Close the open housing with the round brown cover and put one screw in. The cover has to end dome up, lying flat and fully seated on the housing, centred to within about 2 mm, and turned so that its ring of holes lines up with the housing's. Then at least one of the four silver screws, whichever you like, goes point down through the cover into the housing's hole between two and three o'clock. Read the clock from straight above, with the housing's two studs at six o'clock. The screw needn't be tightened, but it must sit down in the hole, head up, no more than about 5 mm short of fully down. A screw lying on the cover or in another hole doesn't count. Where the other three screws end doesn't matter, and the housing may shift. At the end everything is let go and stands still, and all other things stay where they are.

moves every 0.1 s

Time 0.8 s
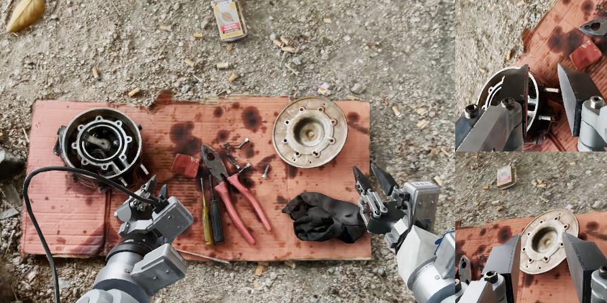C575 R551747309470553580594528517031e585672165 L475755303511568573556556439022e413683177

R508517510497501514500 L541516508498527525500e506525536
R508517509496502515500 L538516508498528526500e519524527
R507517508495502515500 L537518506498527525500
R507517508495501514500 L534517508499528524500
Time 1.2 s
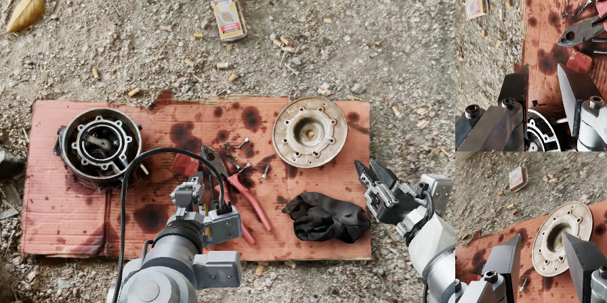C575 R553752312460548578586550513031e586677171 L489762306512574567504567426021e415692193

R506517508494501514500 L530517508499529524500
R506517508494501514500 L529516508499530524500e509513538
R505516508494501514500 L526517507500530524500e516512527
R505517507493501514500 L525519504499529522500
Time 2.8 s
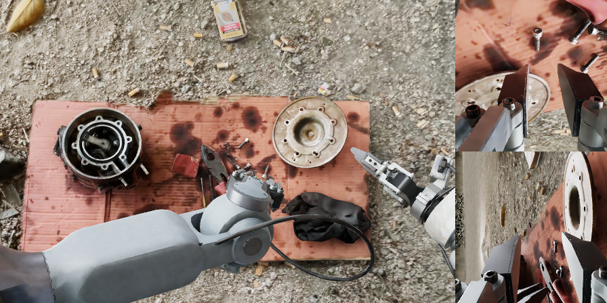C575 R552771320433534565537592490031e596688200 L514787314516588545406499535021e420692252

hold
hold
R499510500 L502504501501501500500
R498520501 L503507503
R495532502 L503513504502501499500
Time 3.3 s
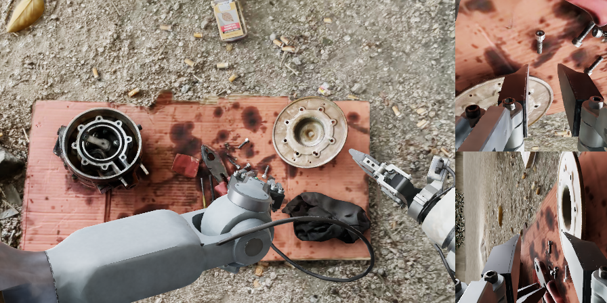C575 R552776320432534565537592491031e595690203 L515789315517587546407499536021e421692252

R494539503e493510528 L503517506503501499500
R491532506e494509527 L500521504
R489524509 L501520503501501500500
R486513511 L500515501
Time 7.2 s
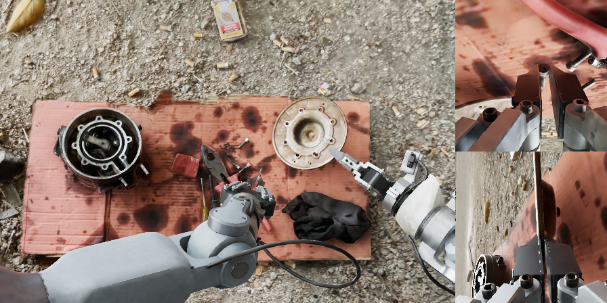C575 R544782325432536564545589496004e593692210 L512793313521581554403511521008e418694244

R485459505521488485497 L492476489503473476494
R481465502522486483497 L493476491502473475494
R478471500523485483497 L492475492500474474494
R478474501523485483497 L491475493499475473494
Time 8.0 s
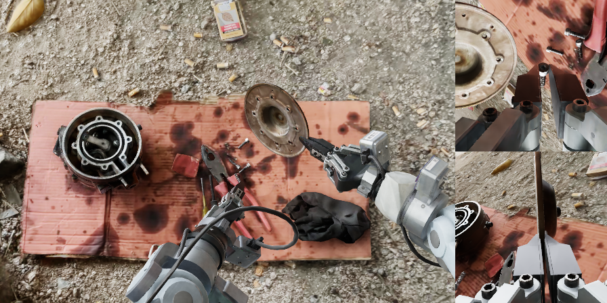C575 R527764325426535558568536564004e603686209 L503775307531566569448572454008e406692212

R472487501524485485497 L481474498492476474494e503493449
R473488502524485485497 L480475496490476473494
R473491501524486485497 L478474498489476474494
R472492501525486486497 L475475498489477475494
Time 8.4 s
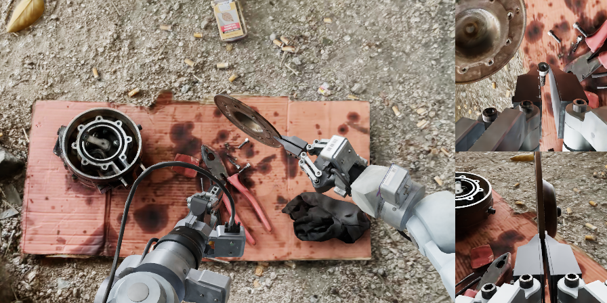C575 R516761325423535553555494583004e604687213 L496766305532566568497573431008e408688194

R473495501525486486497 L473475499488476476494e513489457
R473497501524486486497 L471477498487476477494e520490457
R475499501524486487497 L470477498487475476494
R477500502525486488497 L467478498487475478494
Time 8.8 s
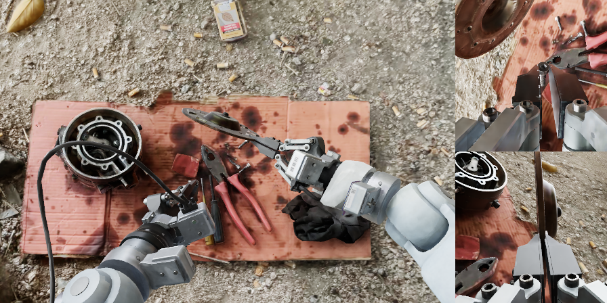C575 R505761324420534549531453583004e602688218 L485758303532569565544550425008e414684178

R480504502525487488497 L464479498486475479494
R482506501525487487497 L463480498486475479494
R484507501524487488497 L458481498486474480494e535496476
R487506502523488489497 L457482498487474481494e537499481
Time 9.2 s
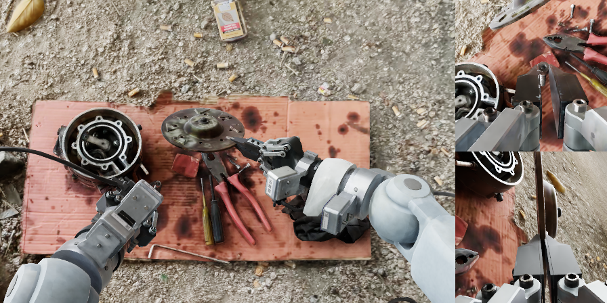C575 R498764323417534545503422563004e600690224 L471752301531574560580514441008e424682169

R492506502517491492497 L465486499490479486494
R494504501512494495497e503497516 L474490499493486491494
R497501502506497498497e504497512 L488493500497493495494
L495496502
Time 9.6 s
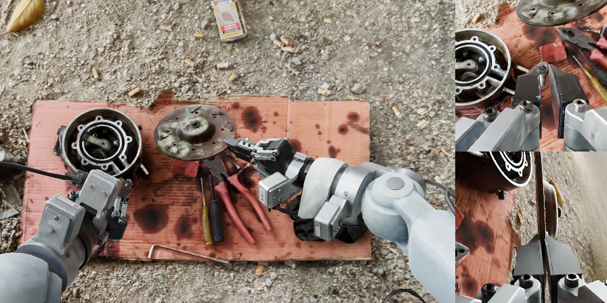C575 R495766323416533543493415551004e600690228 L463749301529576558589500455008e431682166

R502499503 Le496499500
R502498503 Le496499500
R502498503
R502498502
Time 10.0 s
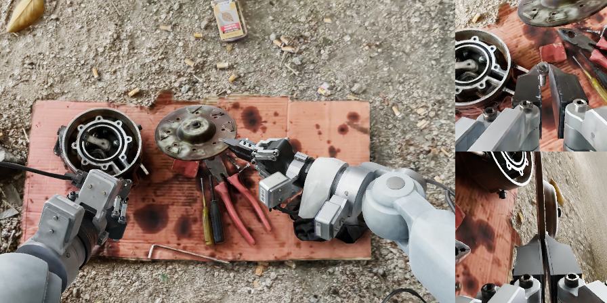C575 R496766323416533543493415551004e599690228 L463748301529576558590500456008e430682166

R501498502
R501498502
R501498502
R501498503
R501498503
R501498502
R501499502
R501499502
R501499502
R489498501501499500497
R477497500503498499497
R458495498505495499497
R447494496506493499497
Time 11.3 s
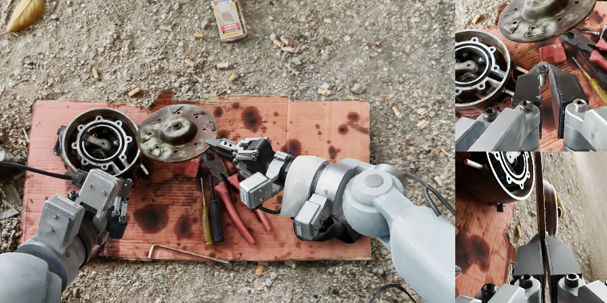C575 R485766322415533540488412547004e595693231 L463748301529576558590500456008e430682166

R442495498507492500497
R444499497508491499497e473509526
R447505498510490498497e471506532
R448509498512488498497
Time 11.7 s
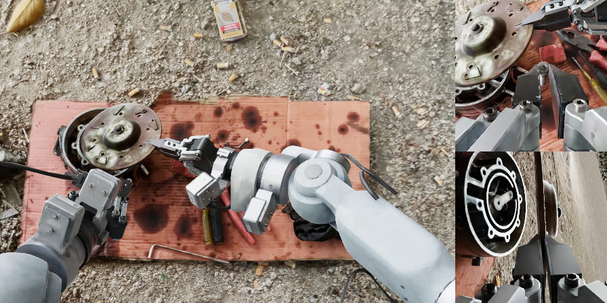C575 R462766321410530532481407532004e584696241 L463748301529576558590500456008e430682166

R463515498508491499497
R480519500503496499497
R495516501
R499506501
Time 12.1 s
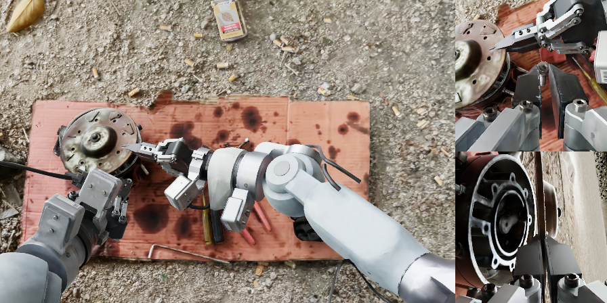C575 R454771321409530528478406526004e575697247 L463748301529576558590500456008e430682166

R499499502e501498505
R499498502
hold
R502501500
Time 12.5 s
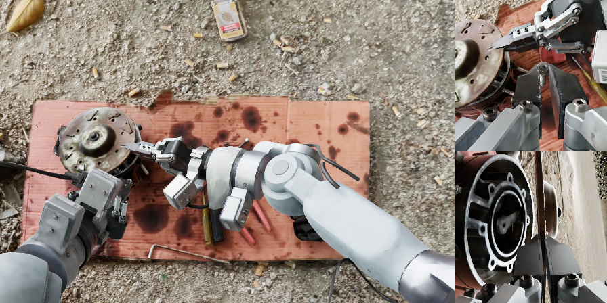C575 R453771321409529528478406526004e576697248 L463748301529576558590500456008e430682166

hold
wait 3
R499500500501501500504
R498501501501503500500
R497504499501503500500
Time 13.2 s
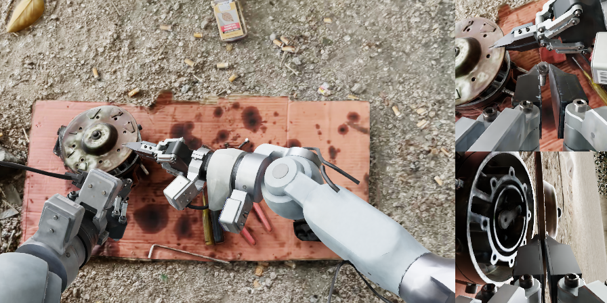C575 R454772321410529531478406525004e576697247 L463748301529576558590500456008e430682166

R496505498501502500500
R500511497
R505517495
R505520494
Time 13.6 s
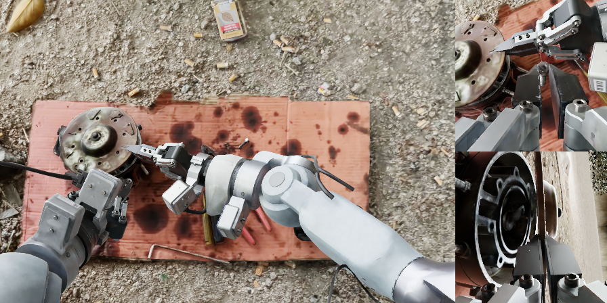C575 R454774321410527533481405524004e574698247 L463748301529576558590500456008e430682166

R505522493
R504522493e496499507
R504521493499500497504e496499508
R503516494499499497514
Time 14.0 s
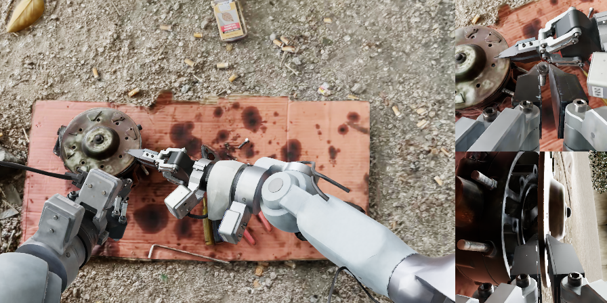C575 R454779320410527533480405525008e572698249 L463748301529576558590500456008e430682166

R503510495499499498507
R507504496
R512503495
R509508495500500499507
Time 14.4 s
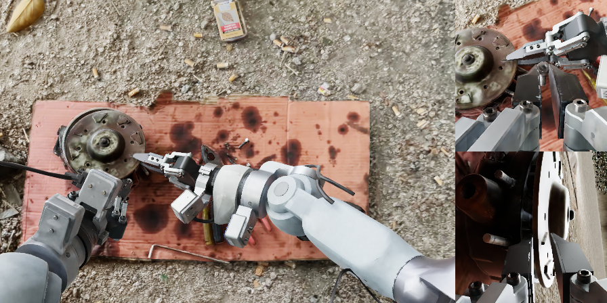C575 R457781318410528533479405525015e573698248 L463748301529576558590500456008e430682166

R503513495500500499507
R500509496500500500505
R503507497
R509504496
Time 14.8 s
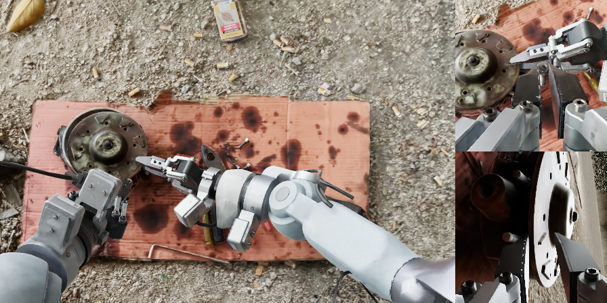C575 R458783317410528533480405525020e573698248 L463748301529576558590500456008e430682166

R512503494e512497501
R514504494e513496501
R510503495
R507501496
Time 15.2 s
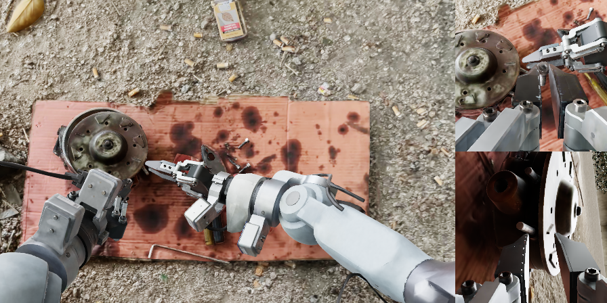C575 R462783315410528533480405525020e577697248 L463748301529576558590500456008e430682166

R505501497
R506502496
R507502496
R509503496
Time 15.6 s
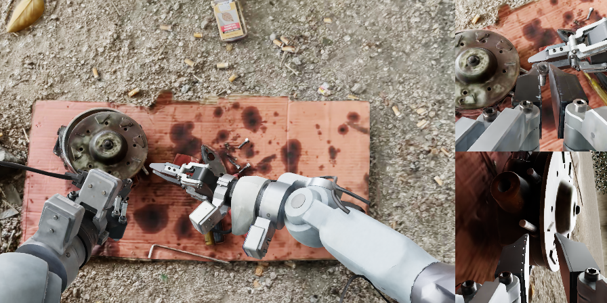C575 R464783314410528533480405525020e578697247 L463748301529576558590500456008e430682166

R506503497
R502502498
R500502499
R501502499
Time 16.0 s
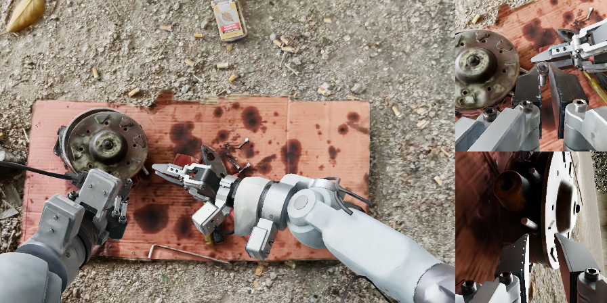C575 R465783314410528533480405525020e579696247 L463748301529576558590500456008e430682166

R501502499
R501503499
R502503499
R502503499
R502503499
R502503499
R502503499
R501503499
R501503499
R501503499
R501503499499500499494
R501503499499500499494
R501501499500500499490
R501501500500500499492
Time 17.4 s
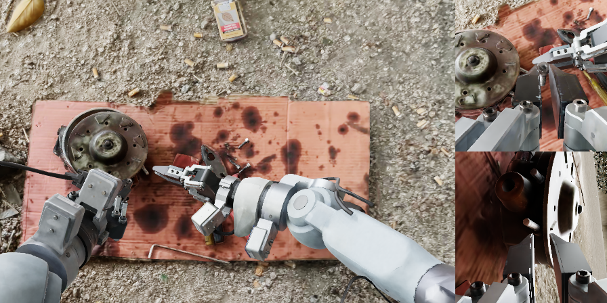C575 R465783314410529533479406525011e580696246 L463748301529576558590500456008e430682166

R501501500500500500493
R501502500500500500495
R501502500500500499495
hold
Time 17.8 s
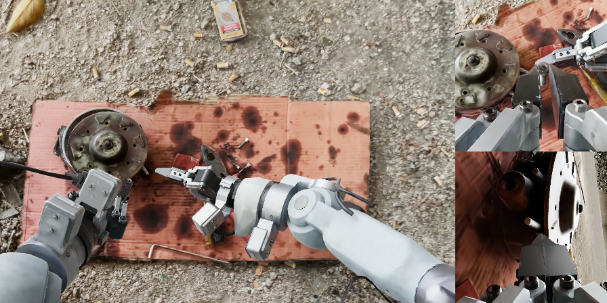C575 R465783314410529533479406525000e580696246 L463748301529576558590500456008e430682166

hold
R502502500
R502502500500500500504
R498505509
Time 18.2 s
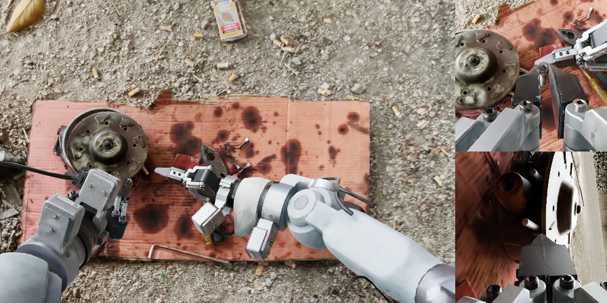C575 R465783314410529533479405525000e579696247 L463748301529576558590500456008e430682166

R495508517
R491507519
R491507515
R492506510
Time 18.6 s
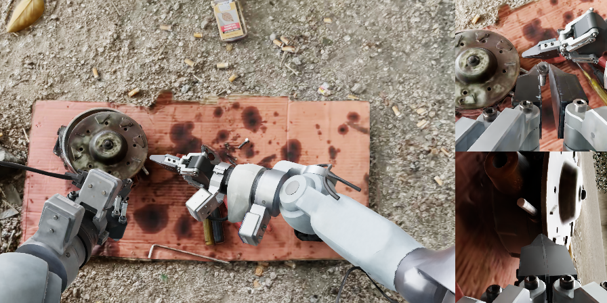C575 R462785321410528533479405525000e572697251 L463748301529576558590500456008e430682166

R492503509
R495502505
R494501505
R494501505
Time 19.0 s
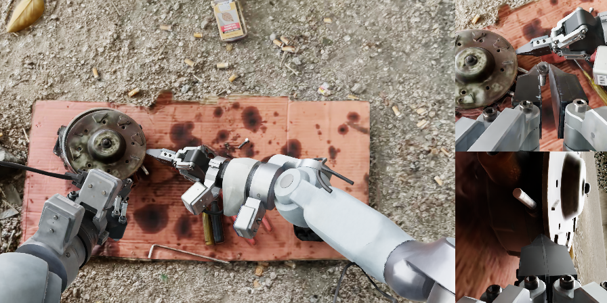C575 R460786323410529533479406525000e569697254 L463748301529576558590500456008e430682166

R493500505
R496500502
R497500500e499498506
R501500499e503498505
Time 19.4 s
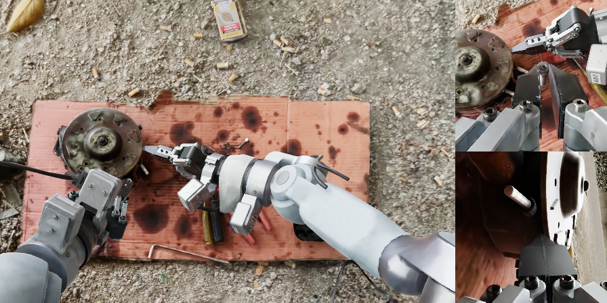C575 R459786324410529533479405525000e568696255 L463748301529576558590500456008e430682166

R505501498
R509502499
R505501499
hold
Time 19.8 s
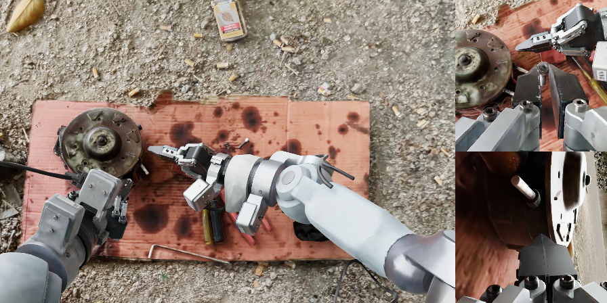C575 R461786324410529533479405525000e569696255 L463748301529576558590500456008e430682166

R499500498
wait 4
R499498490
R499496481
R494494474
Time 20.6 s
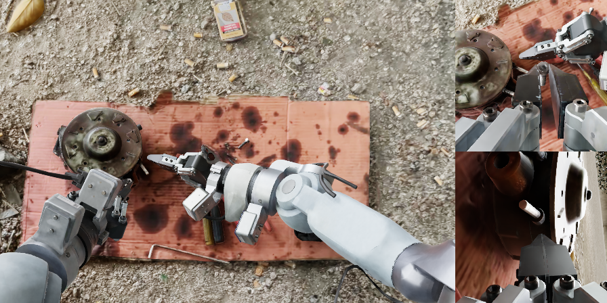C575 R461786319410530533478406525000e572696252 L463748301529576558590500456008e430682166

R489492475
R483491479
R483493484
R488496491
